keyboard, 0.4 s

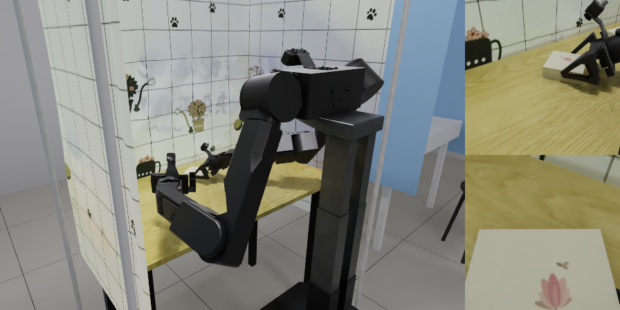R -152 573 1348, -84 50 23, 26 0 97, 89. L -199 471 1051, -5 17 98, 100 -1 5, 99. Camera 598, 0 34 94, 100 0 0

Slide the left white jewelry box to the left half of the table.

R> a28 f1 s46 q11 x3 L> a1 r4 s16 i1 e5 j1
